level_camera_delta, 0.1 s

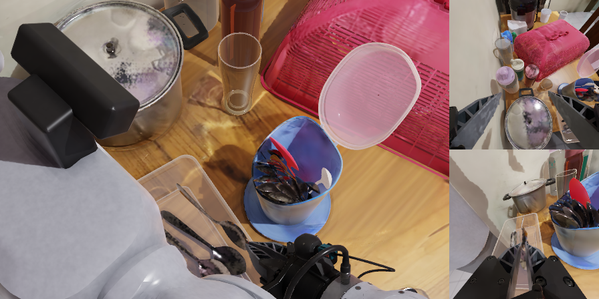R 39 819 264, -62 49 61, 78 32 54, 4. L -121 551 665, 50 82 27, 50 -2 -87, 83. Camera 971, 0 89 45, 100 0 0

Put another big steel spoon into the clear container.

R498500500500500500496
